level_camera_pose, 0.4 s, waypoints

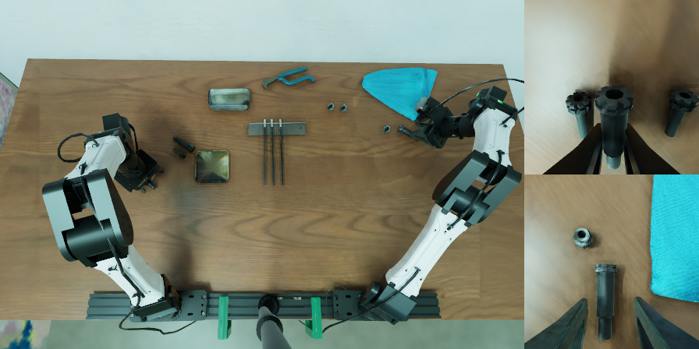R 476 869 458, -44 82 37, 55 -8 83, 37. L -316 886 297, 0 100 1, 62 0 78, 17. Camera 909, 2 94 34, 100 -2 0
R619717365456582537555492583037 L421721324500600501562500578017

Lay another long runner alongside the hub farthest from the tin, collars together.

R619723364454582535555496583038 L421723324499600500563501578000
